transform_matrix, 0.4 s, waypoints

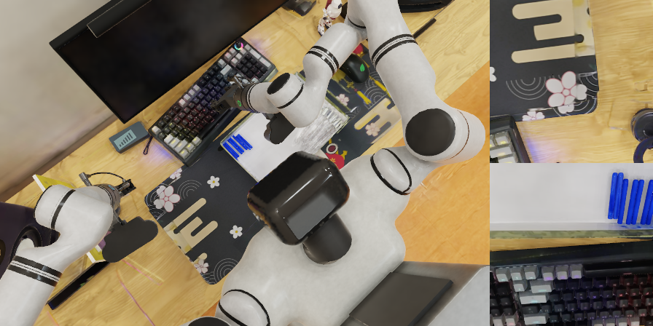R 382 -109 142, 55 5 -83, -9 100 0, 41. L 346 220 179, 26 -4 -96, 15 99 0, 35. Camera 66 100 975, 18 -16 -97, -67 -74 0
right matrix: -0.828 -0.086 0.555 0.382 -0.072 0.996 0.047 -0.109 -0.557 -0.001 -0.831 0.142; gripper: 0.041
left matrix: -0.953 0.148 0.263 0.346 0.141 0.989 -0.044 0.220 -0.266 -0.005 -0.964 0.179; gripper: 0.035

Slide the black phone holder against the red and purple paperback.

done
